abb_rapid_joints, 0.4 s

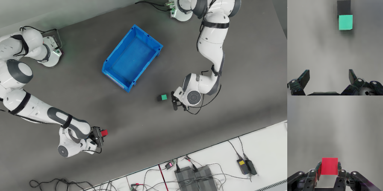R joints -4 39 17 -100 22 139 -95, 657 -306 77, 0 44 -90, 100 -2 -1, 35. L joints -6 34 -17 -102 16 134 67, 615 292 91, 2 3 -100, -99 14 -2, 85. Camera 563 22 1403, -5 2 -100, 32 95 0
T_ROB_R: MoveAbsJ [-4.2,38.8,17.2,-99.6,21.8,139.4,-94.8], vmax, fine, tool0;
T_ROB_R: g_MoveTo 34.6;
T_ROB_L: MoveAbsJ [-5.9,33.8,-16.6,-102.0,16.1,133.9,67.4], vmax, fine, tool0;
T_ROB_L: g_MoveTo 84.7;

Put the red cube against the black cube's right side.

T_ROB_R: MoveAbsJ [1.0,36.4,17.5,-102.2,21.6,143.2,-87.4], vmax, fine, tool0;
T_ROB_R: g_MoveTo 0.3;
T_ROB_L: MoveAbsJ [-0.1,31.7,-17.8,-103.2,13.6,131.7,74.2], vmax, fine, tool0;
T_ROB_L: g_MoveTo 85.2;
